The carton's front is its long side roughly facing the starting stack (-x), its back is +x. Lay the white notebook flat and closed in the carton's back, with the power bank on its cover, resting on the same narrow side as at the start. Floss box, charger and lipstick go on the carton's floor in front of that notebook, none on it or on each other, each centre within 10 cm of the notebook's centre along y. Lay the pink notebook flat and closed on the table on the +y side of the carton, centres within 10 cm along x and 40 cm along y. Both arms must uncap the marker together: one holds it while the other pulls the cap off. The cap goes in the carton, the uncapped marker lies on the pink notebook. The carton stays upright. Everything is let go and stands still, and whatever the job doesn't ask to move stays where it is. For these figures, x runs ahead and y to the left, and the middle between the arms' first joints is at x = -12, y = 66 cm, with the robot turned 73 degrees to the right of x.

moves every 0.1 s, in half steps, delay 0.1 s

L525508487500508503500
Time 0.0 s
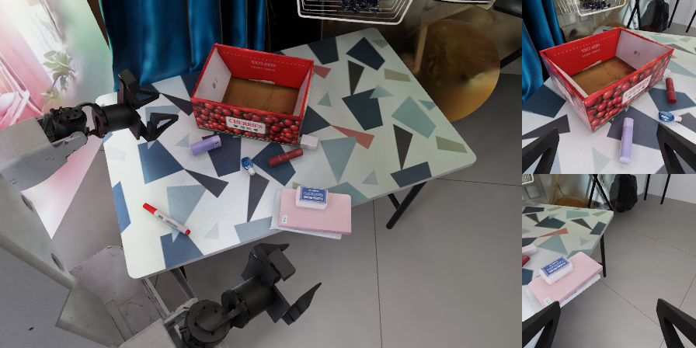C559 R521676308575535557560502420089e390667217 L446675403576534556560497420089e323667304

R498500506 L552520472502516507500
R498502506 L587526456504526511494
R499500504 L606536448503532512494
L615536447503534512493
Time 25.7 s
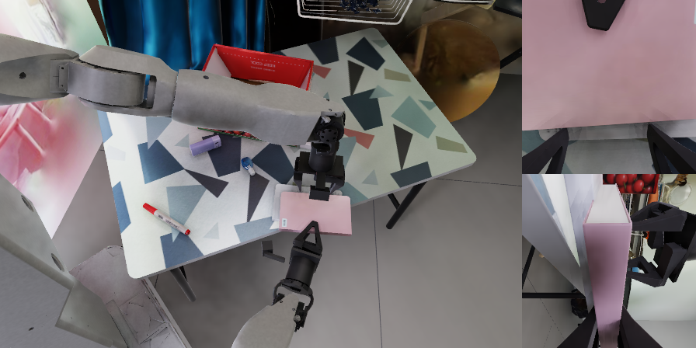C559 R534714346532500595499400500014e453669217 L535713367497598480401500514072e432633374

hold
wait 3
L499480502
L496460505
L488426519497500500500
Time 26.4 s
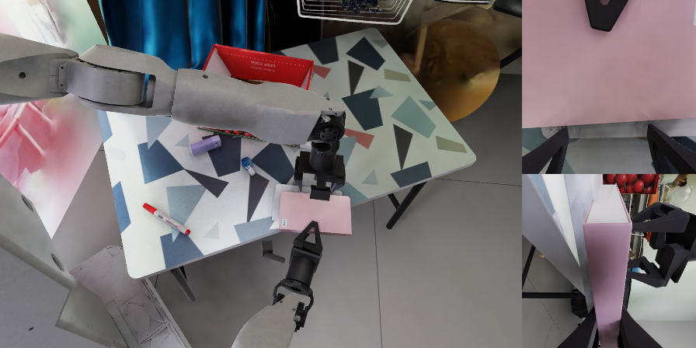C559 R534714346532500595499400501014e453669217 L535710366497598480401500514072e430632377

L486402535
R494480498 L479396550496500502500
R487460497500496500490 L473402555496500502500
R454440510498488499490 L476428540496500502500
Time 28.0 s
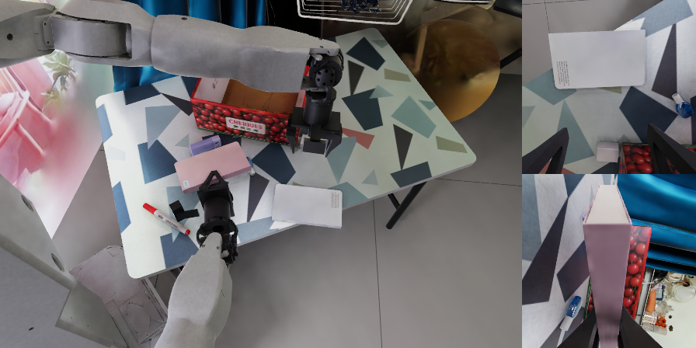C559 R468700376485524596486403522014e451670219 L529684377496597476401499514072e424622395

R384480577494480498490 L497506498
R383484581494478498490 L498504496e503480512
R386488584492478497490 Le502478514
R399490584492482497490 L503494505
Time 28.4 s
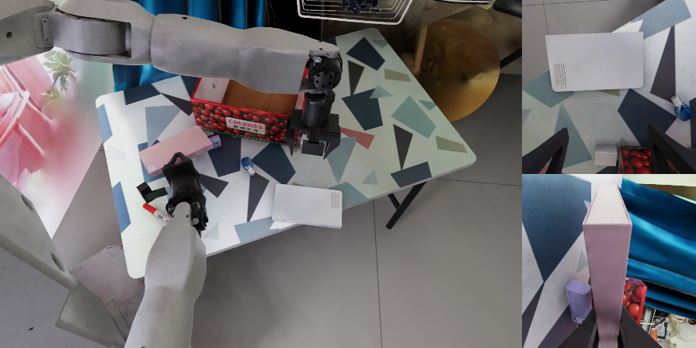C559 R444700389471531590480406526014e448673232 L528686375494597476401497515072e424621396

R412488581497484498490 L503494505
R431490568498488499490
R450494555497490498490 L497506498
R473494532 L497504498e501486508
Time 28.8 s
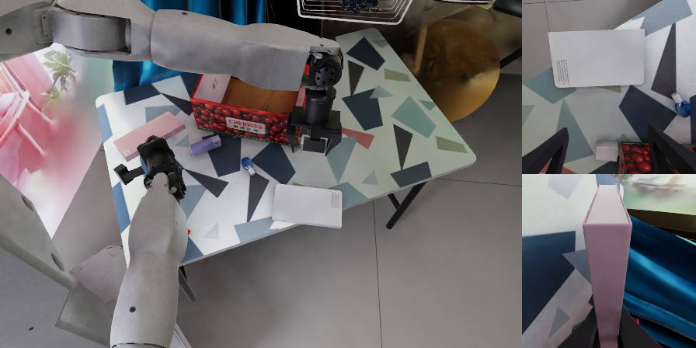C559 R429701401463536586476407528014e445674244 L529684377495597476401498515072e424619397

R492492517 Le502486507
R499492507 L502496504
R501494506 L503496502
R502494504
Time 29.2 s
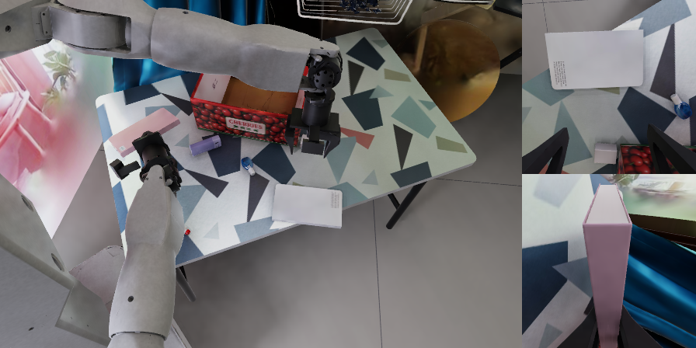C559 R428701403462536585475407528014e445674247 L528685376495597476401498515072e424618397

R500494503
R500494503
hold
R499496502
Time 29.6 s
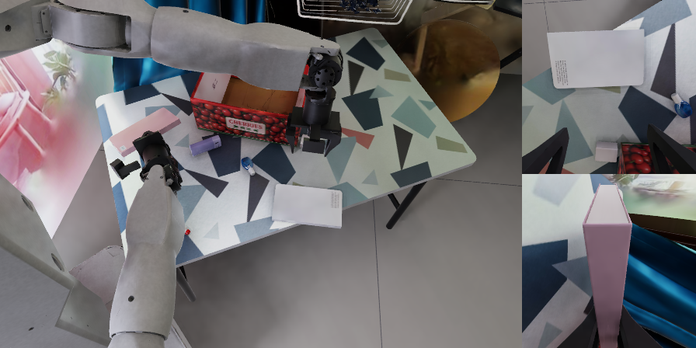C559 R428701403462536585475407528014e445674248 L529684376495597476401498515072e424618397

hold
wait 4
R491516511497498500490
R486532522494496501490
R482536524
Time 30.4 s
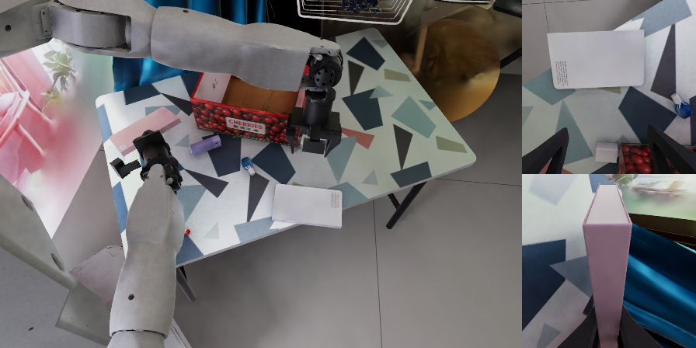C559 R428702405462536585476407529014e444674249 L529684376495597476401498515072e424618397

R484534518
R484526510
R491526505
R496518505
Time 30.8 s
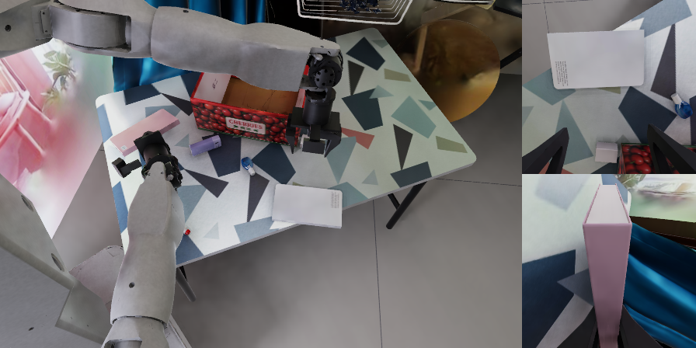C559 R425708408461537584476408529014e444674253 L529684376495597476401498515072e424618397

R498512503
R496508502
R497508500
R496506499498498499514
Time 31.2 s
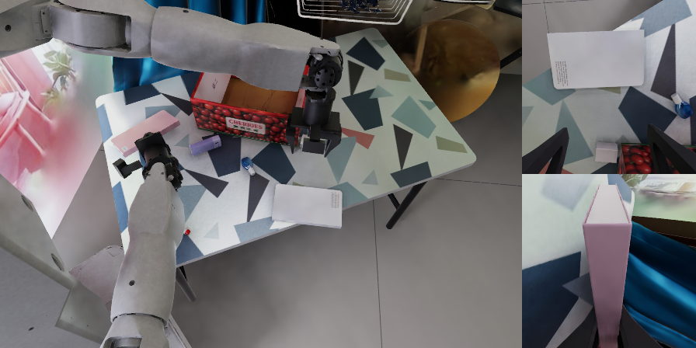C559 R425709408461537584476408529014e443674254 L529684376495597476401498515072e424618397

R498506499498500499509
R498504499498500499508
R497506498
R500508497
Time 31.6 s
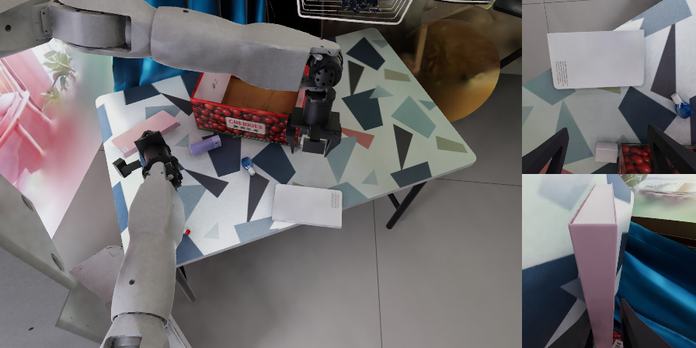C559 R425709408461537584475408529023e444674254 L529684376495597476401498515072e424618397

R498506499
R505504491497500498522
R511504483494500495522
R517502478494500495531
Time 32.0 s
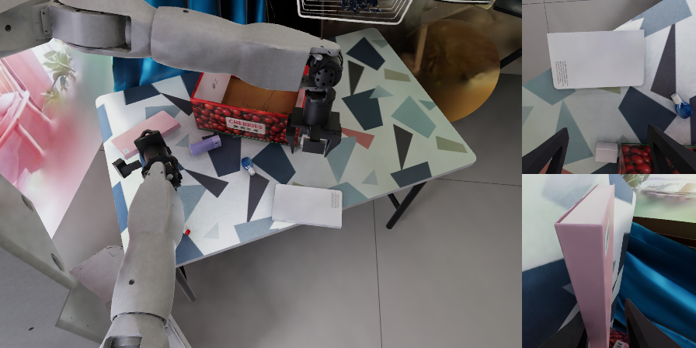C559 R425708408462539584474408531043e444674254 L529684376495597476401498515072e424618397

R521504476494500495520
R520506478495500496511
R514500483
R507498491
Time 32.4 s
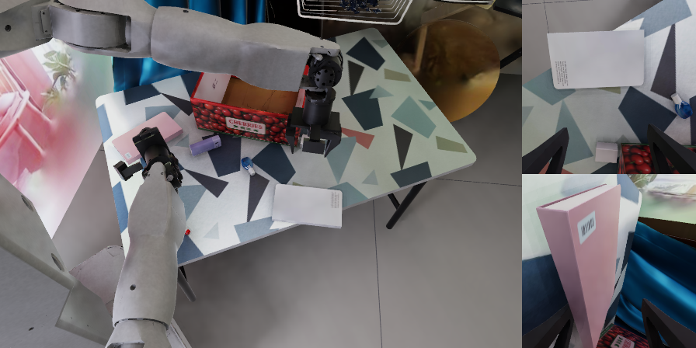C559 R427708405462542583471410533062e445674252 L529684376495597476401498515072e424618397

R505500494
R504504495
R504504495
R504504495
R505504497
R504504495
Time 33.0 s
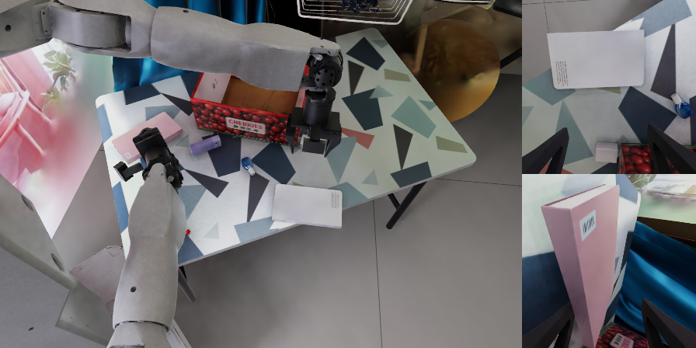C559 R428708405462542583471410533062e446674251 L529684376495597476401498515072e424618397

R502502497
hold
hold
hold
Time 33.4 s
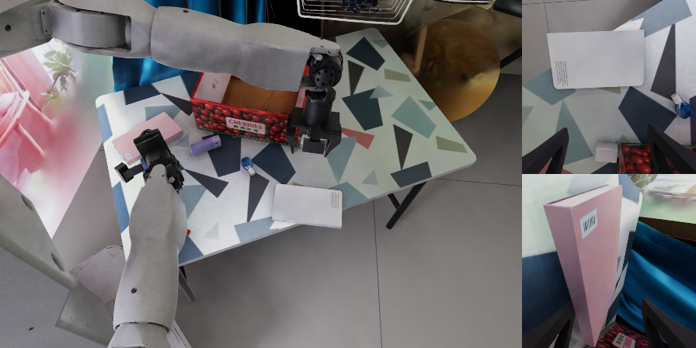C559 R428708404462542583471410533062e446674250 L529684376495597476401498515072e425618397

hold
R508480493 L506522502
R514462485502500501500 L511544506504500498500
R543446465509502505500 L515566507505500497500
R566448448513506505500 L516578500507504498500
R599472428515510504500 L512568491
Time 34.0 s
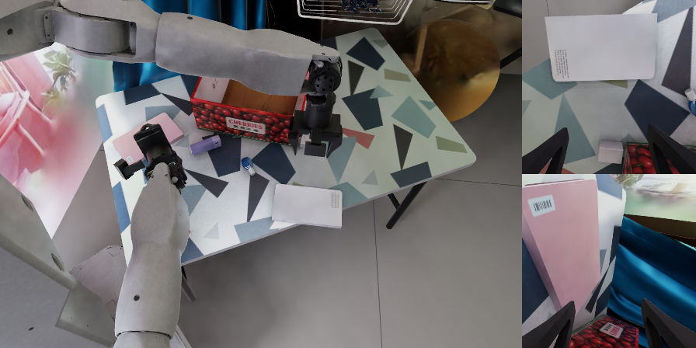C559 R435696400462534586475407526062e449673244 L532694380498598479401501514072e426620394

R612498418512512504500 L509550492503502500500
R616516416509512505491 L508524493
R617518419511512506491 L504508495
R614516422511514506487 L501500496
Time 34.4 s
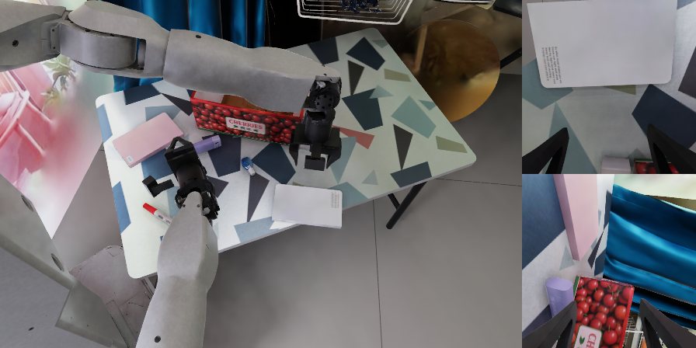C559 R457694385468523592481404518052e456671229 L532701379497598480401500515072e428622390

R614516422509514507493
R613518421508516506490
R614520419508516506495
R614522419508518506495
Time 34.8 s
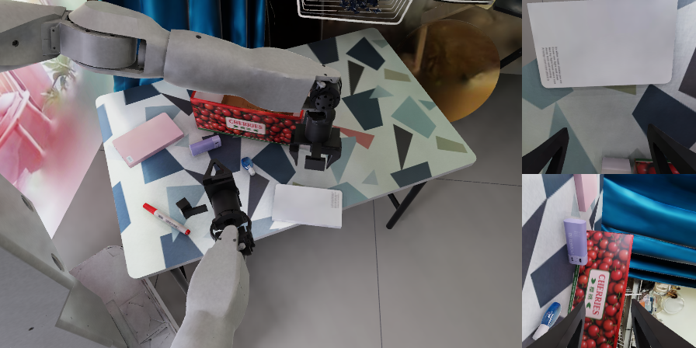C559 R480694371477513597488401510039e460667217 L532701379497598480401500515072e428622390

R614528422507518508500
R613538423507518508500
R612542425505516506500
R609550425503516505500
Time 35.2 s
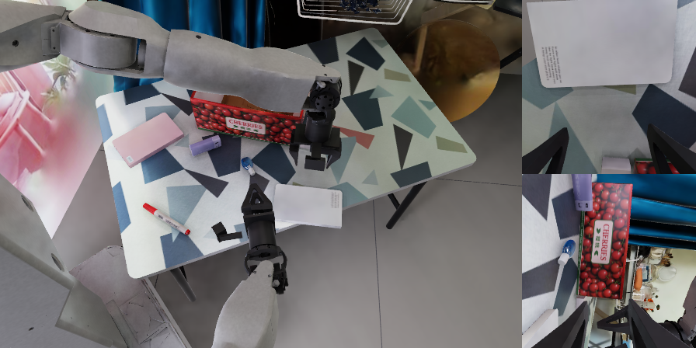C559 R503698357489505599494400505037e463663210 L532701379497598480401500515072e428622390

R609554428505516506500
R603556433503514505500
R592558440502512504500
R576544455503510502500
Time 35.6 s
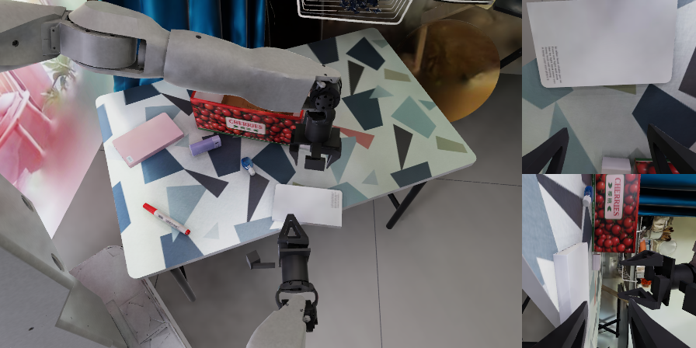C559 R522709343498501600499400501037e466662209 L532701379497598480401500515072e428622390

R561532467503508502500
R531518486
R510508497
R498500503
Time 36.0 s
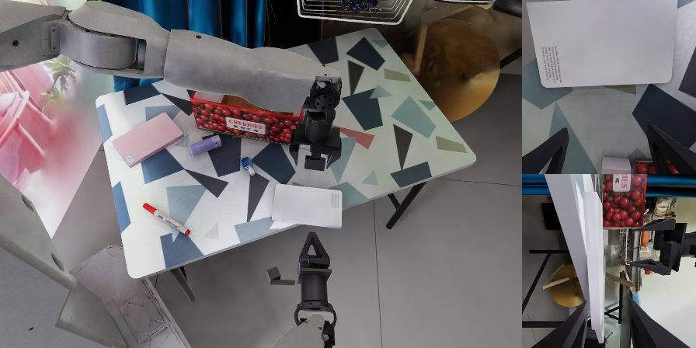C559 R531713338503500600500400500037e468661210 L532701379497598480401500515072e428622390

R495502503
R495504503
hold
hold
hold
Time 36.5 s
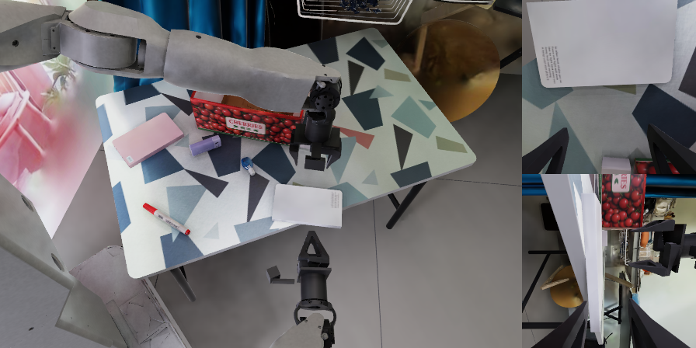C559 R531712338502500600500400500037e468662211 L532701379497598480401500515072e429622389

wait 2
R500512513498498499500 L501522498
R502526527498496499500 L501542496
R503524535 L500558490503500500500
R500514538502496501500 L494566485
